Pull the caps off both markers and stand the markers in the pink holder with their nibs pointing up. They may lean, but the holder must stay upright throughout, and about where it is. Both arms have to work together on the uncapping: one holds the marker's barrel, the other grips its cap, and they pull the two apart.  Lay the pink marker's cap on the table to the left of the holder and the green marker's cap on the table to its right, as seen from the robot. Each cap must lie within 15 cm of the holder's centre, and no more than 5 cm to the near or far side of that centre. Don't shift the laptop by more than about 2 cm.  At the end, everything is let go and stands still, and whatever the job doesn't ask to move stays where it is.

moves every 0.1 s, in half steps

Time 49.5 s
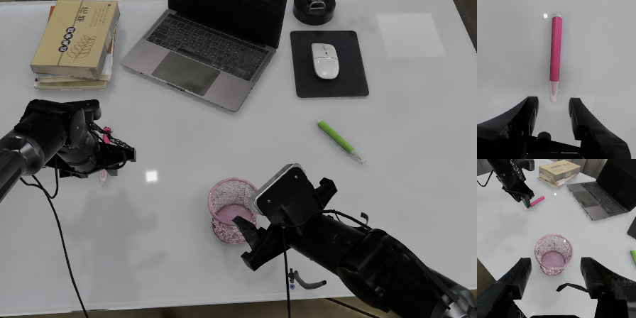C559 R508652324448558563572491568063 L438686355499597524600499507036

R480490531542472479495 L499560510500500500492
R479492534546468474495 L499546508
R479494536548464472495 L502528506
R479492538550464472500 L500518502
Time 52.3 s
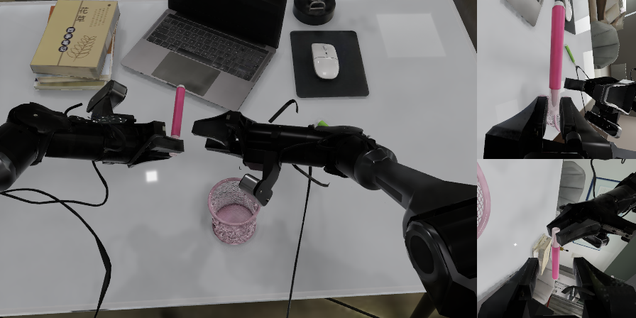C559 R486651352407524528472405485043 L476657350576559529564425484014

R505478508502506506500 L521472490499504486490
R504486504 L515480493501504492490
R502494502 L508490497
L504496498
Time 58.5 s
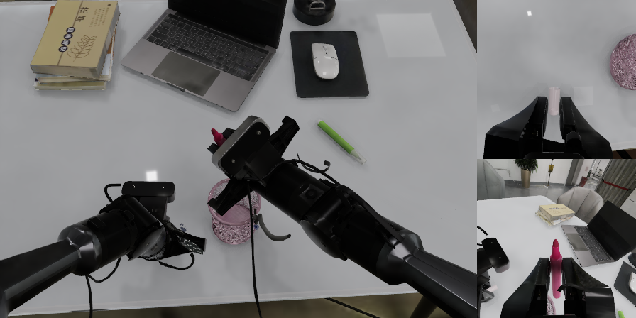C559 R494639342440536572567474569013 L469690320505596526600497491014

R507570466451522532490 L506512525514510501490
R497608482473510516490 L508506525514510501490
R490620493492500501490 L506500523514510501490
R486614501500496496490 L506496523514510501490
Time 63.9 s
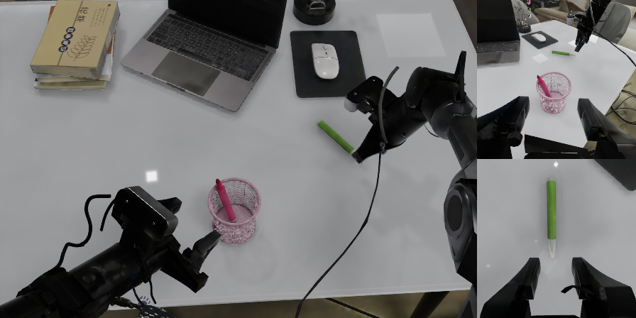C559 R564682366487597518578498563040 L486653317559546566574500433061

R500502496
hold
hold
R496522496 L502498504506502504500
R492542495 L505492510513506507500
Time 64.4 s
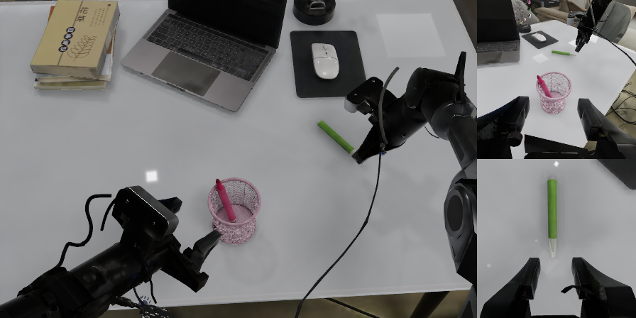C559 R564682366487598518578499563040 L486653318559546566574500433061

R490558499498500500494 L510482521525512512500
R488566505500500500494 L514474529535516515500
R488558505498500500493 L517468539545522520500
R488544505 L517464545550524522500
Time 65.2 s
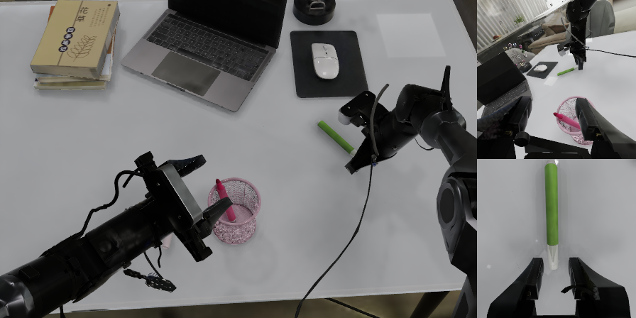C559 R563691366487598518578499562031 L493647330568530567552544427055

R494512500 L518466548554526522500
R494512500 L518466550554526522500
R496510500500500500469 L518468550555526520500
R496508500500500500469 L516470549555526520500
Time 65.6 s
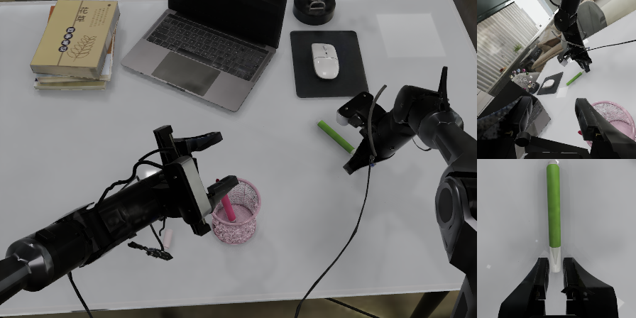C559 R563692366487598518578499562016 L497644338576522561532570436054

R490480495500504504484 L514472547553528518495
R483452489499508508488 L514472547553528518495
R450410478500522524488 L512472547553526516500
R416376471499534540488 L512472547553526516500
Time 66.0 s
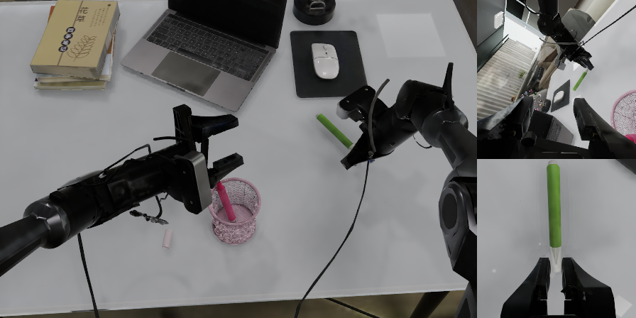C559 R558685365482596520582504557013 L502644347586515549509590457050

R386366465498540554490 L510474547553524514500
R373368462493544562490 L508474549553524512500
R365376461489542567490 L508474547553524510495
R361380459482542571490 L506474547554524508495
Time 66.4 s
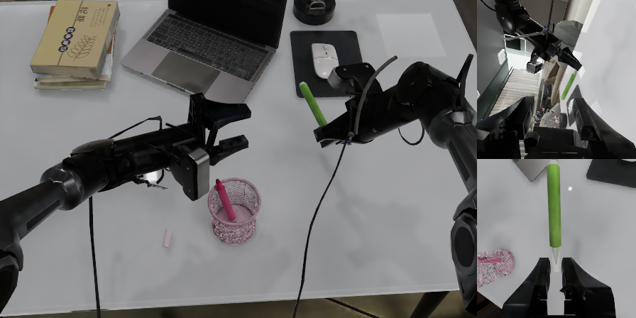C559 R539664360458588525588532535013 L506645354593511534494599484046

R359386461478536571490 L503472540548518506500
R361388461474532572490 L501468536542514503500
R388412469477522558490 L498464530530506500500
R416432475480516547490 L494460526520500496500
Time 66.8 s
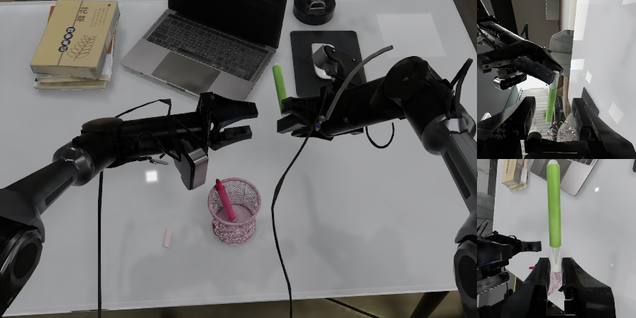C559 R519649355437573525577561516013 L508648357597511522487599506045

R451458486488508529490 L490456521513494493500
R473474492493504517490 L488454519507490492500
R484484495495500510490 L486452519505488490500
R488484495497500508490 L486452519503486490500
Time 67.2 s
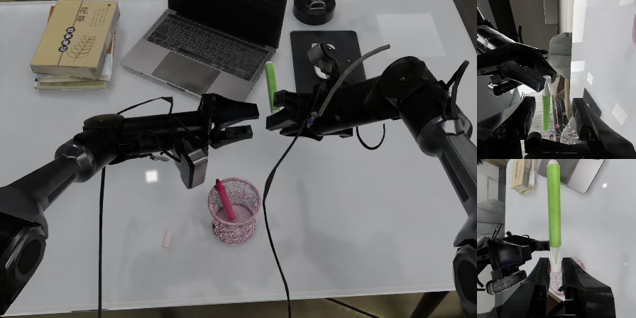C559 R516647355433570525574566511013 L508648357597511520487599509045

R490484497497500508490 L486452519503486490500
R490484497499500508490 L489456517503488492500
R490486497499500508490 L491466513502490494500
R494488500 L493482510500492496500
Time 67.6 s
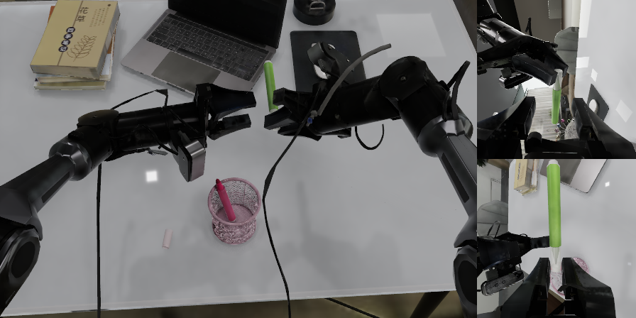C559 R515646354431568525572569510013 L507643359597507524490599510045

R496494500 L496496506
hold
L500504500
hold
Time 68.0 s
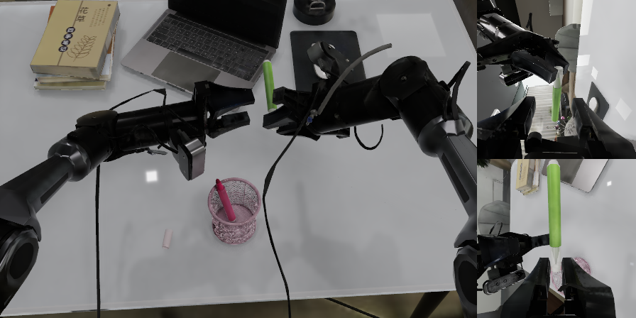C559 R515645354431568525571569510013 L507642360596507526491599509045

hold
hold
L520504506500502500493
L537508513500502500493
L551508518500502500492
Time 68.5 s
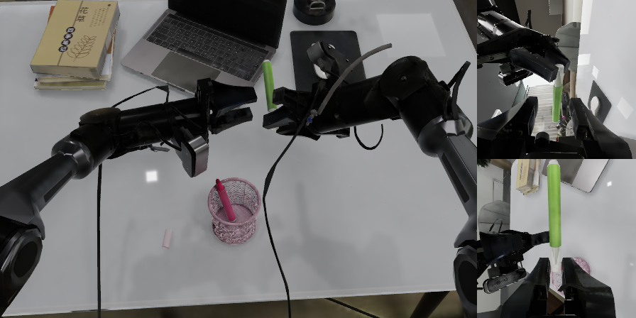C559 R515645354431568525571569511013 L509642362596507526490599511037

L561512517498502500495
L551510510498502500493
L538506507498500500495
L522502504
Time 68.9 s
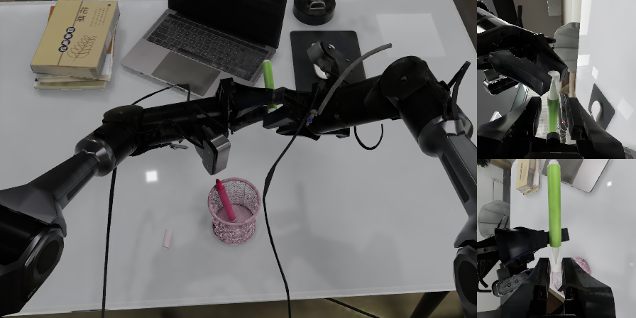C559 R515645354431568525571569511013 L515644363596507526490599511030

L512498503
L508498503
L508498501
L508498501496502498470
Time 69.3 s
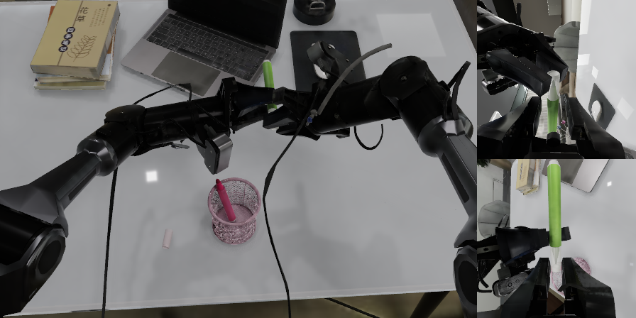C559 R515645354431568525571569511013 L516644364596507526489599511030

L508498501498502498470
L506498498498502498485
L506500498500500500487
R501502488 L504500506498500500487
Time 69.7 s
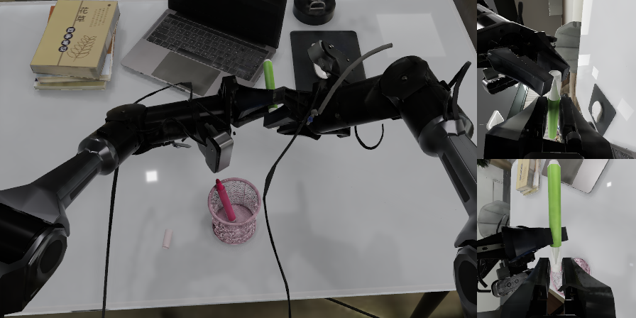C559 R515645354431568525571569511013 L516644364596507526490599510013

R502504474 L503498514498500500487
R504508448498498500490 L500496528
R500514424494496500490 L495498544
R495518407494492500490 L486498555496494502490
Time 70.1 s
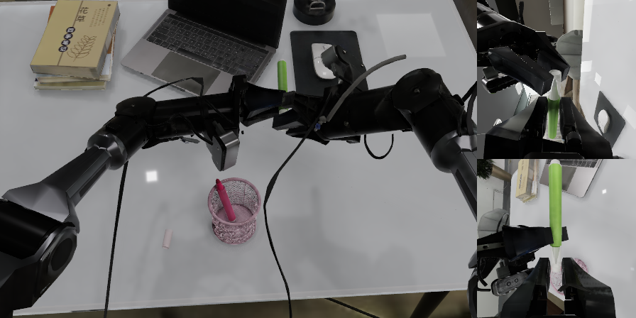C559 R519644352433567533572569507013 L521642362598505517492599514013

R486524395492486499490 L474502570494488502490
R478526398488478499490 L464504577492480501490
R489520439494488500490 L474504548496488502490
R498518474 L486500521
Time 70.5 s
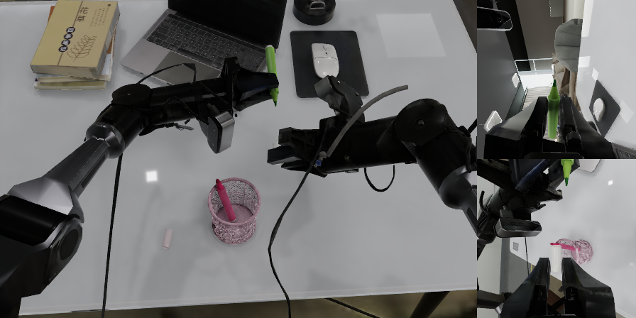C559 R516645338430567525571569512013 L517644372597506524491599509013

R501518490 L493494510
R502518498 L491492507
R502518500494502500490 L491492507
R502518500494502500490 L491494507
R502518498494500500490 L491494507
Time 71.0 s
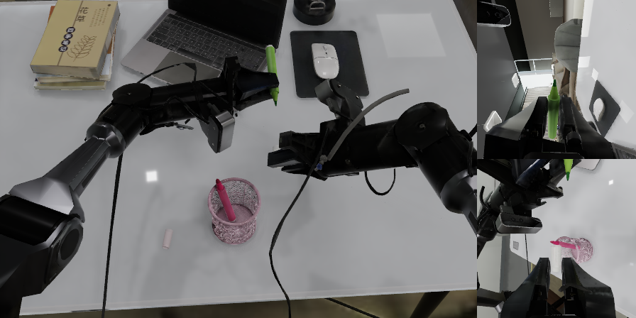C559 R516645337430567525571569513013 L517644373597507524491599509013

R502516500 L493492508
R502514500 L496494506
R502512500 L496492504
R502508500 L496492502
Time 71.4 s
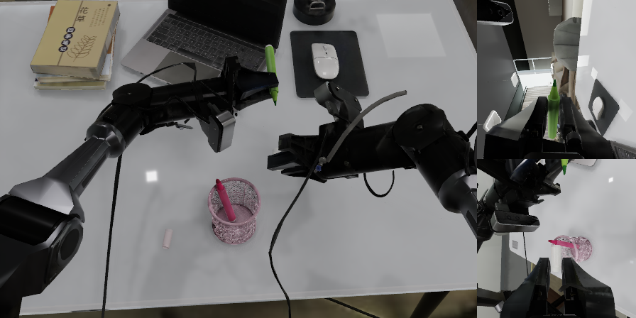C559 R516646336430568524571569512013 L517644373597507525490599509013

L498492500
L498494500
hold
hold
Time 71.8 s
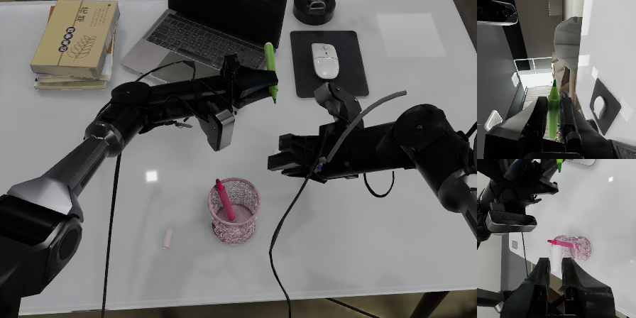C559 R516647337430568523571569511013 L517643373597507525490599510013

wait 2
R508518499503500484490 L496500494488494497490
R516536497504500472490 L495498488476488494490
R533572493510498447490 L492494471455476486490
R545596489516494429490 L489492459439466479490
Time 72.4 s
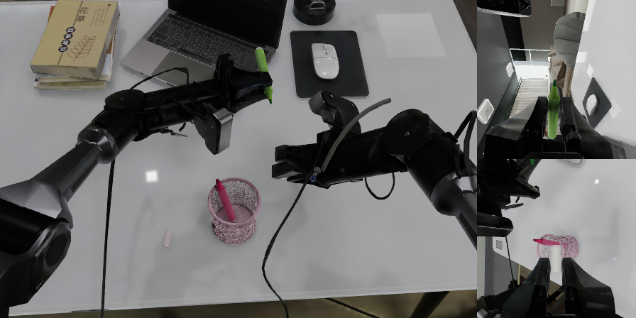C559 R519654336442578524582556513013 L514643371594509534493600494013

R555618488520488421490 L492490445428458474490
R561626493526482420490 L493490437426456470490
R556630496526478428490 L491490431424456468490
R550634502523474436490 L489494429424456466490
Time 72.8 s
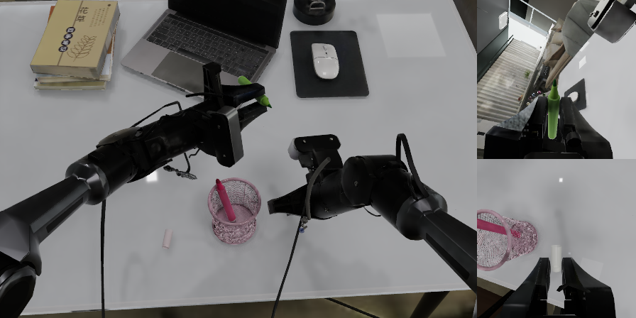C559 R526673332472592526595522524013 L511640363584513553512591460013

R535608509518478455490 L490496425425458464490
R523582514514480469490 L492498423427460462490
R511550517511484483490 L492500423429464460490
R505532516511488489490 L494504423429468458490
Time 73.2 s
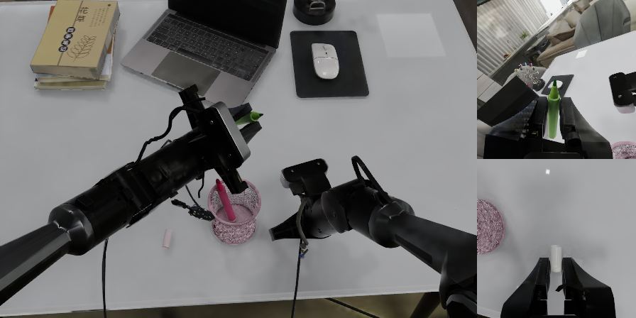C559 R531690330487596526595504532013 L506637352568523569545562435013

R503518516511490493490 L496508425429472458490
R501510514508492495490 L498510428431474459490
R501504512508492495490 L501532434437478461490
R501504510506492494490 L503552442443482463490
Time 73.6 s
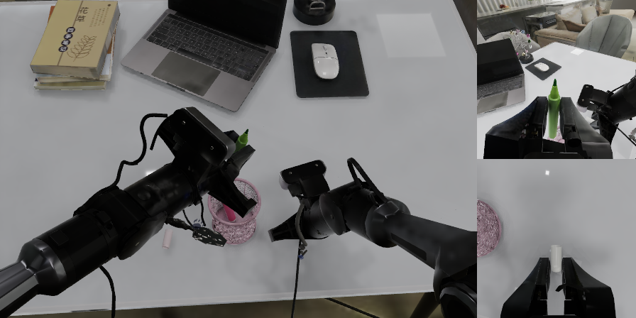C559 R531692331488595527595503532013 L502637338561538570572511431013

R501504510506492494490 L508590469467490479490
R503504508506490494490 L515616489489498493490
R503504508506490494490 L518614503506504502490
R501504508506492494490 L521604510514508505490
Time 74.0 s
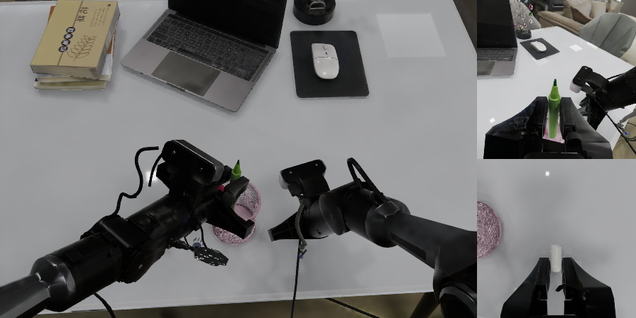C559 R531692332487595528594503533013 L501653334559544568577494437013

R504504506506492494490 L523582508516510505490
R504504502502494494490 L524566506516512505490
R504504500 L524552504516512505490
R502504496 L524546502516512505490
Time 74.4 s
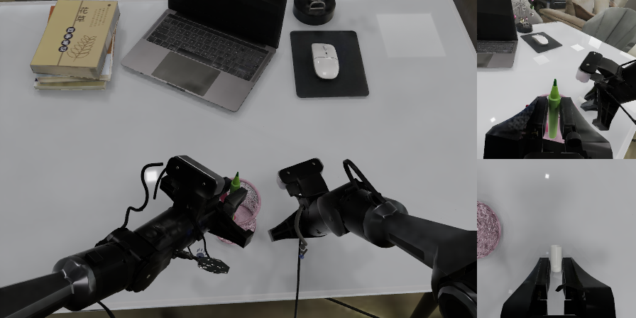C559 R531692333488595530593500536013 L501662335558544569578494438013

R502504496 L524538500514512505490
R502504496 L524532498514514505490
R502504496 L522522498514514505490
R502504496 L522516498514514505490
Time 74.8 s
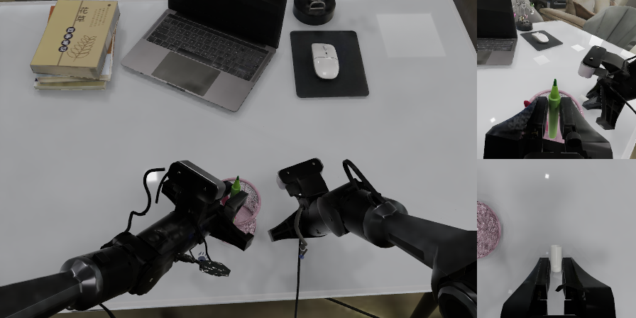C559 R531692333488595530593500536013 L501665335558544569578495438013

R502504496 L522514498514514505490
R502504496 L522514498514514505490
R502504496 L522514498513514507490
R502504496 L518508497512512505490
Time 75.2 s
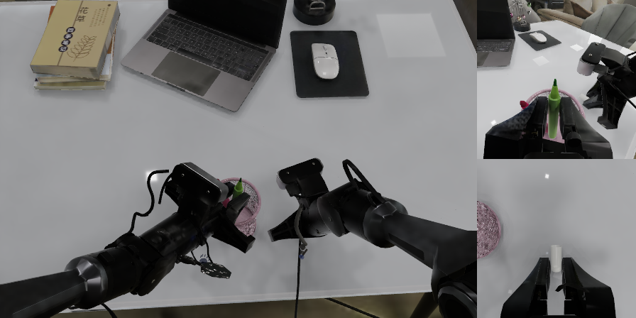C559 R531692333488595530593500536013 L502667335559543568577497436013

R502504496 L514502497510508503490
R502504496 L508498497506506500490
R502504496 L504498498
R502504496
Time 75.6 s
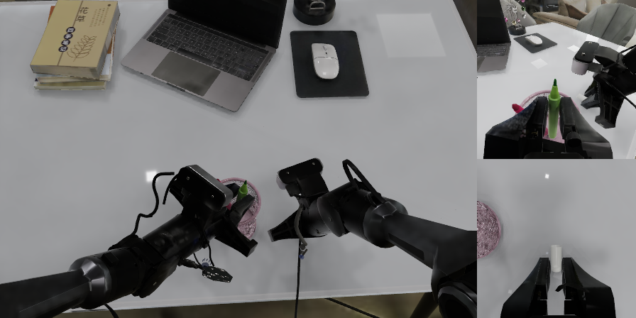C559 R531692333488595530593500536013 L503667334561541568574500433013

R502504496
R502504496
R502504496
R504504496498500498514 L498498502500498500514
R504504496498500498512 L498498502500498500509
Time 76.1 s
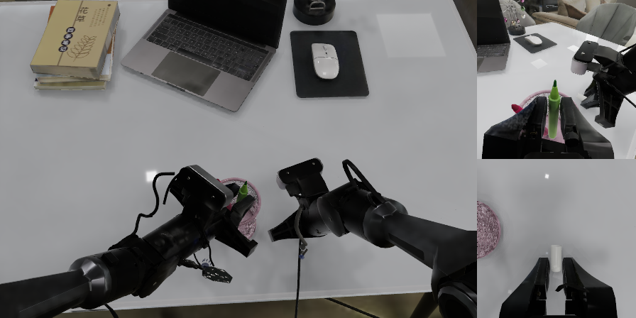C559 R531692333488595530593500536015 L504667334561541567574500432015

R504504496498500500509 L500500502500498500506
R502504494
R503486488 L494476494
R505468482 L489454487
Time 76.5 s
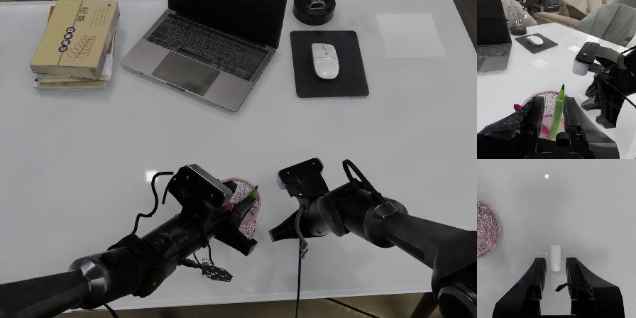C559 R531692332489595530593499536024 L503665334561541568575500433022

R516432469502500502500 L474418468
R525396464510500505500 L460394453498500502500
R533384464523500510500 L441404431
R545390465531502512500 L430420418496502504500
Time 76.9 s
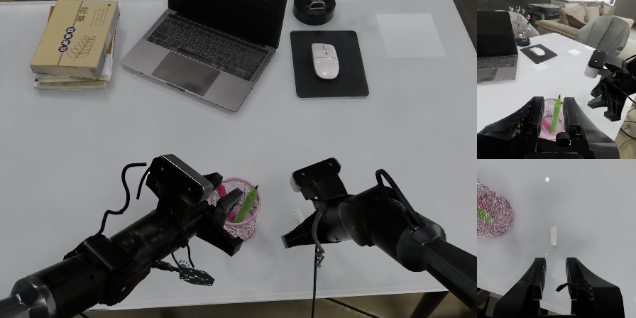C559 R536678326487593535593499537024 L496647327561539569575500434022

R538422475529502512526 L441456429496502506528
R529446486525502510526 L456480446496502506528
R514468499515500507514 L476500472496502506515
R503476508512500505500 L489512487496500504500
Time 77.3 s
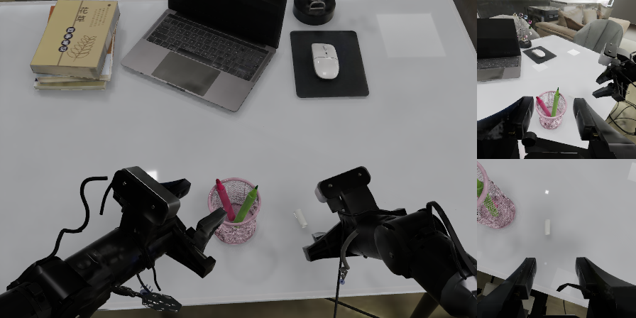C559 R541672321484589542593499537050 L489641319562539569574500433049

R497480514510502505500 L498516496496500504500
R495482516510502505500 L500516498496500504500
R495482516510502505500 L500514498496500504500
R495482516510502505500 L502514498496500504500
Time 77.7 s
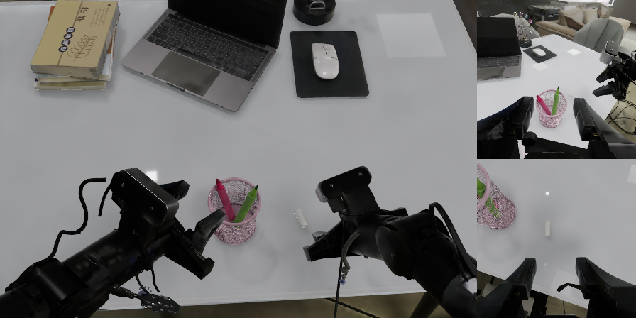C559 R541671321484588544593499537050 L489641319561539569575500433049

R495484514508502505500 L502512498
R497488510 L502512498
R497490508 L502510500
R500492506 L502508500
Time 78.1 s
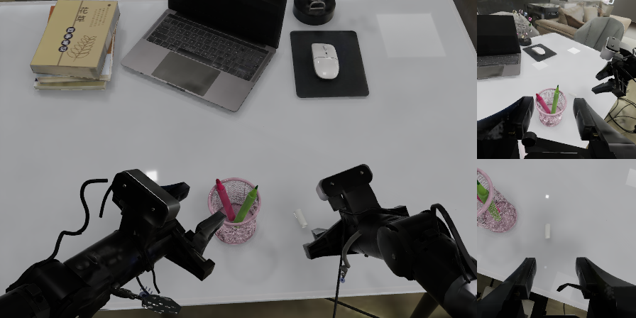C559 R540670322483587545593499537050 L489642319561540568574500433049

R500494506 L500506500
R500496504
R500496502
hold
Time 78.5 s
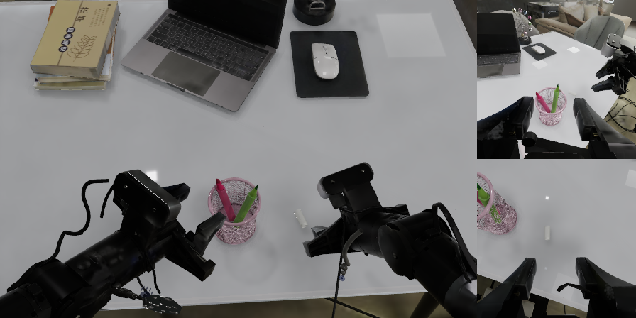C559 R540670323483587546593499536050 L489642318561541568574500433049

hold
hold
hold
hold
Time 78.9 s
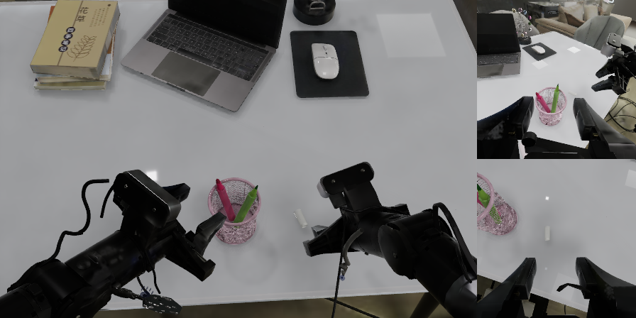C559 R540670323483587546593499536050 L489642318561541568574500433049

hold
hold
hold
hold
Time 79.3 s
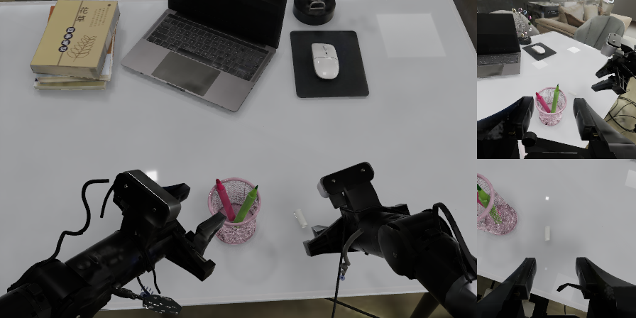C559 R540670323483587547593499536050 L489642318561541568574500433049

hold
hold
hold
hold
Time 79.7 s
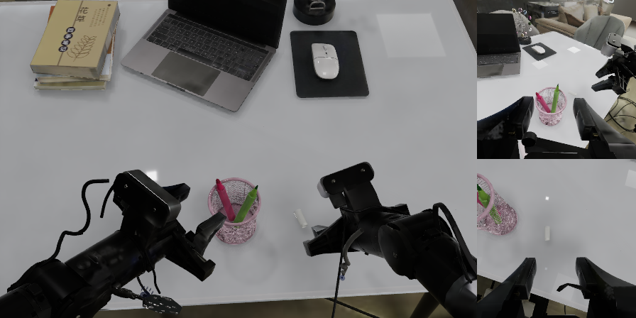C559 R540670323483587547593499536050 L489642318561541568574500433049

done
